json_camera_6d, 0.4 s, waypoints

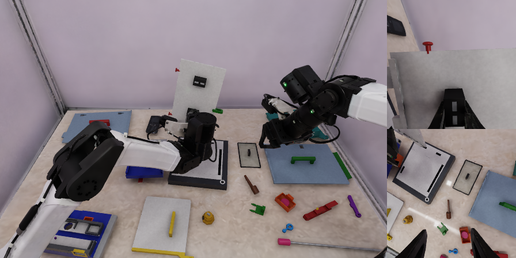R 217 36 688, -30 44 85, 91 -15 40, 59. L -1 -47 819, -13 -59 80, 19 -81 -56, 24. Camera 664, 0 -76 -65
{"right": {"position": [0.217, 0.036, 0.688], "rotation": [-0.299, -0.886, 0.353, 0.905, -0.147, 0.399], "gripper": 0.059}, "left": {"position": [-0.001, -0.047, 0.819], "rotation": [-0.973, -0.081, -0.215, 0.191, -0.807, -0.559], "gripper": 0.024}}

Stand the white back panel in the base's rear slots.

{"right": {"position": [0.217, 0.036, 0.688], "rotation": [-0.300, -0.886, 0.353, 0.905, -0.147, 0.399], "gripper": 0.060}, "left": {"position": [0.032, -0.029, 0.835], "rotation": [-0.992, 0.068, -0.103, 0.014, -0.766, -0.642], "gripper": 0.000}}
